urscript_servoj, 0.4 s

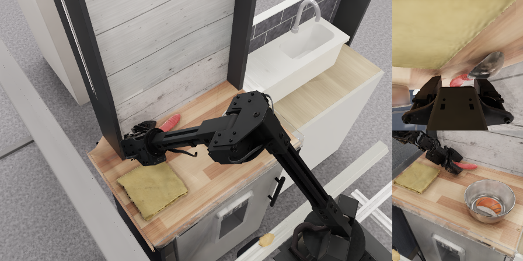R joints 29 39 3 -55 61 -53, 394 84 19, 37 -63 -68, 88 46 5, 50. Camera -24 306 707, 45 -34 -83, -60 -80 0
servoj([0.5084, 0.6887, 0.0547, -0.9625, 1.0567, -0.9263])
rq_move(3)

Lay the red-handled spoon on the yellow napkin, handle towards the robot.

servoj([0.4370, 0.6369, 0.0309, -0.6611, 0.9680, -1.0621])
rq_move(2)
